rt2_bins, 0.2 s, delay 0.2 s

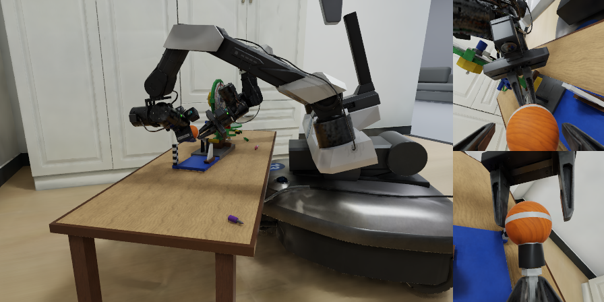R 386 83 396, 73 47 -50, 67 -37 64, 11. L 396 148 425, -11 -90 -42, -44 42 -79, 67. Camera 76 1048 600, 21 -95 -25, -98 -21 0

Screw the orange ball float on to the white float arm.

0 128 128 128 128 128 128 255 129 129 127 128 128 128 71
